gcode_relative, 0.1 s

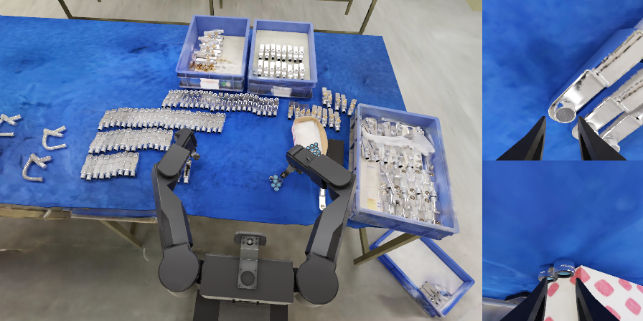R 591 -250 34, 30 -33 -90, 76 65 1, 28. L 593 335 44, -13 1 -99, -73 68 10, 32. Camera -111 19 1220, 52 3 -86, 7 -100 1

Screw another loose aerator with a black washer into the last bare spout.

T1 G91 G1 X0.2 Y0.4 Z0.0 A0.4 B-0.3 C0.0 S28.0
T2 G91 G1 X0.5 Y-0.1 Z7.4 A0.0 B0.1 C-0.2 S32.6
